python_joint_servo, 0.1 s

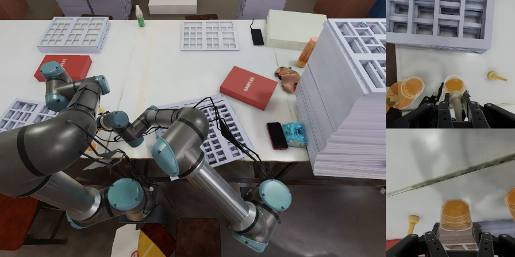R joints 144 -35 75 -179 -81 -8, 401 559 55, 31 70 -64, -91 41 0, 59. L joints 110 -86 114 -118 -90 116, 404 566 133, 0 0 -100, 99 -11 0, 26. Camera -171 19 984, 51 1 -86, 1 -100 -1
right.servo_j([2.509, -0.611, 1.308, -3.130, -1.412, -0.140])
right.gripper.move(0.059)
left.servo_j([1.915, -1.495, 1.991, -2.061, -1.570, 2.019])
left.gripper.move(0.026)

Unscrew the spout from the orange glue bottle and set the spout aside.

right.gripper.move(0.020)
left.servo_j([1.914, -1.499, 1.981, -2.048, -1.572, 1.714])
left.gripper.move(0.000)
